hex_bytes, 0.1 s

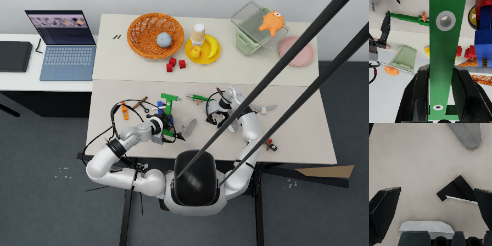R 140 973 335, -30 90 -32, -38 19 90, 81. L -59 868 315, 43 65 62, -90 28 33, 20. Camera 1046, 1 95 31, 100 -1 0

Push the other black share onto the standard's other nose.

7FA83F82B7FB72169C001805801805800800800FFF
